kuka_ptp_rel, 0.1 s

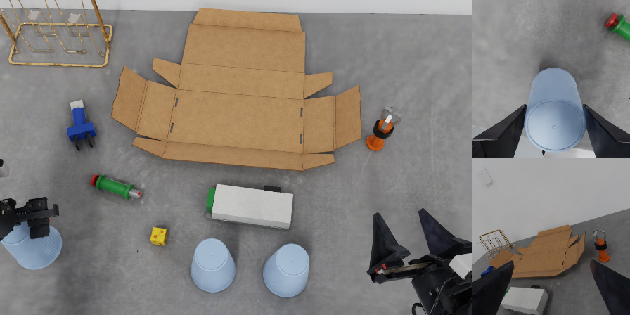R joints 5 5 17 -15 -10 22, 223 -252 227, 96 27 -9, 22 -89 -39, 88. L joints 11 71 59 -67 -1 0, 229 348 130, 16 5 -99, 20 -98 -2, 63. Camera 1 -3 853, 45 -1 -89, 1 -100 1

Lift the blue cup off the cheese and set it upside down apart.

L: PTP_REL {A1 4.13, A2 0.24, A3 -0.02, A4 0.34, A5 0.42, A6 1.00}
L: GRIP(52.7)
